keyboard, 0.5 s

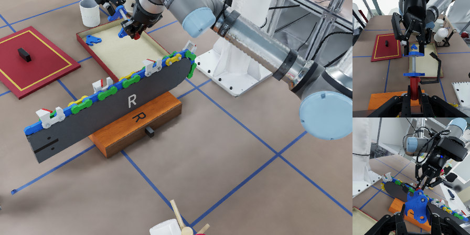R -147 609 977, 54 46 -70, -55 -44 -71, 54. L -86 624 891, -31 87 40, 79 0 61, 20. Camera 904, 5 75 66, 100 -7 0

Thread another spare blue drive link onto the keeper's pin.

R> d5 f4 s6 x40 L> x20
